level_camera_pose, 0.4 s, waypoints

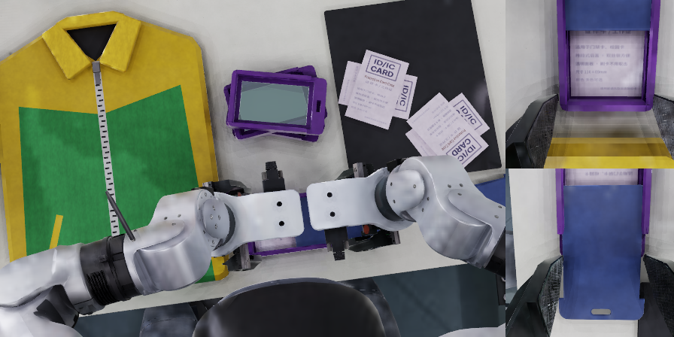R 104 966 93, -41 91 -7, -13 1 99, 59. L 1 969 80, 35 94 5, 13 0 -99, 66. Camera 987, 0 99 15, 100 0 0
R526742273459591493487501599059 L500742270535594505513500401066

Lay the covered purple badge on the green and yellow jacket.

R525742273459591493487501599074 L500742270535594505513500401052
